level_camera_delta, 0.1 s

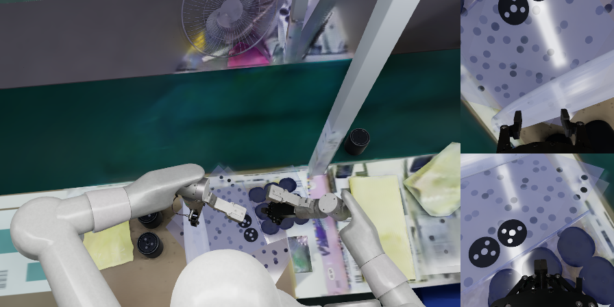R 90 1268 345, -73 67 15, 20 0 98, 0. L -118 1198 322, 0 100 1, -28 0 -96, 54. Camera 1293, -2 92 40, 100 2 0

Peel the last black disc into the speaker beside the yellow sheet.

R500502499500500500500 L531507499500504500499
